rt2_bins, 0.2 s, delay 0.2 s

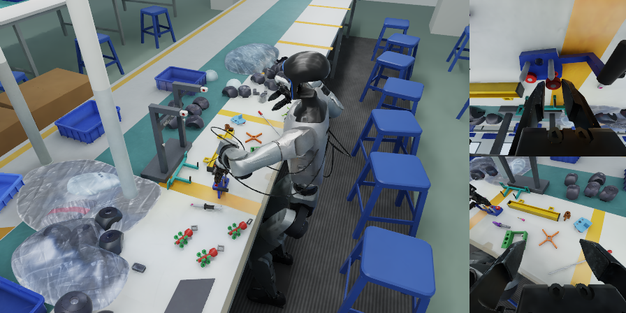R 160 -283 176, 74 32 -60, 35 -93 -6, 82. L 283 110 45, 28 -2 -96, 5 100 -1, 22. Camera -34 966 893, 22 -75 -63, -96 -28 0

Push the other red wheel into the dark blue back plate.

0 128 128 128 128 128 128 0 128 128 127 128 128 128 255
